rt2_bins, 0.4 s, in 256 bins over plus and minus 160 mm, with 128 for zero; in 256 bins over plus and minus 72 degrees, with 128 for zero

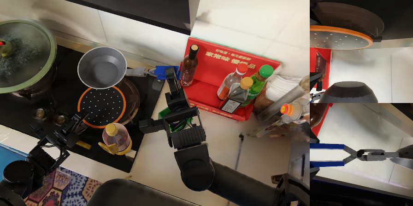R 497 89 261, 87 48 -13, -5 34 94, 36. L 321 353 82, 95 -29 -13, 12 -5 99, 72. Camera 148 22 886, 36 13 -93, 34 -94 0

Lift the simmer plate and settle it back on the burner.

0 128 128 128 128 128 128 255 116 131 129 128 128 128 82
